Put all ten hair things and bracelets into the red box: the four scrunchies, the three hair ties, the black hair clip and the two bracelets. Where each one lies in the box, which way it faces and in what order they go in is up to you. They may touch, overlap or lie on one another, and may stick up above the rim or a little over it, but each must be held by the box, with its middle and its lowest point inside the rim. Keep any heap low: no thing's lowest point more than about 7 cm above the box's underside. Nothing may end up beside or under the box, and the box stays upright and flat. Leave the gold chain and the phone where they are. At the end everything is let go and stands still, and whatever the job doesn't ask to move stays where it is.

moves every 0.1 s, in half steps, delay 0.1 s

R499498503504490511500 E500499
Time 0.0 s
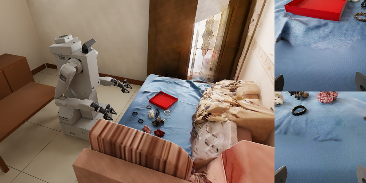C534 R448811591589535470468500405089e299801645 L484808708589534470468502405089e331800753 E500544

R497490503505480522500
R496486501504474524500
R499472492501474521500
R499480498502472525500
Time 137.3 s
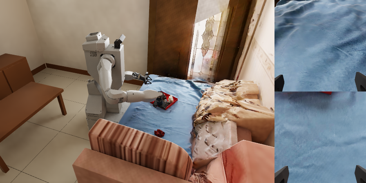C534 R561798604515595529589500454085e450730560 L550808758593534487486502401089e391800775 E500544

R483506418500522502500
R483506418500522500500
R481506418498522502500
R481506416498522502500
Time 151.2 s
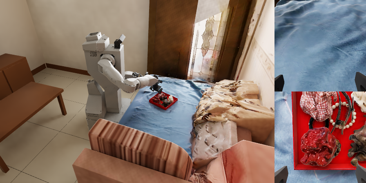C534 R558792670520595524576500435087e484713573 L550808758593534487486502401089e391800775 E500544

hold
hold
hold
hold
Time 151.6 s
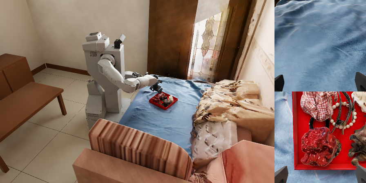C534 R558792670520595524576501435087e484713573 L550808758593534487486502401089e391800775 E500544

hold
hold
hold
hold
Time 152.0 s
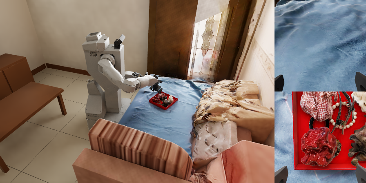C534 R558792670520595524576501435087e484713573 L550808758593534487486502401089e391800775 E500544

done
